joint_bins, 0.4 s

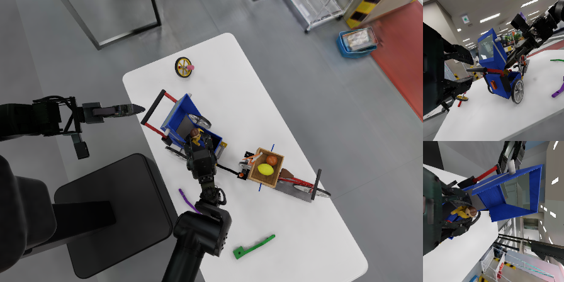R joints -44 -38 59 -93 -37 18 36, 480 44 175, 16 88 -44, 98 -19 -1, 35. L joints 47 14 -4 -154 -103 -4 -32, 352 174 257, 91 -13 -38, -31 39 -87, 37. Camera 449 -166 899, 10 22 -97, 91 -42 0

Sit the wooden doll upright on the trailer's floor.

133 136 131 151 133 109 136 0 128 128 128 128 128 128 128 104
